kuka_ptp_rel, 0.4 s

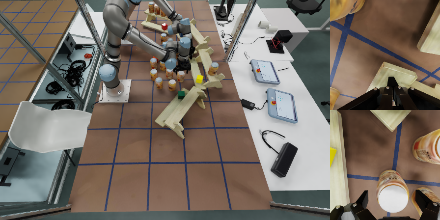R joints 90 -70 107 -129 -91 83, 564 -245 71, 0 0 -100, -99 -12 0, 88. L joints -105 -128 -92 -27 72 -141, 669 -29 58, 26 -39 -88, 84 54 1, 0. Camera 428 -1130 1005, -1 49 -87, 100 0 -1

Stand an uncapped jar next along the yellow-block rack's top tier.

R: PTP_REL {A1 0.04, A2 -0.10, A3 0.07, A4 0.03, A5 0.00, A6 0.04}
R: GRIP(88.4)
L: GRIP(0.3)
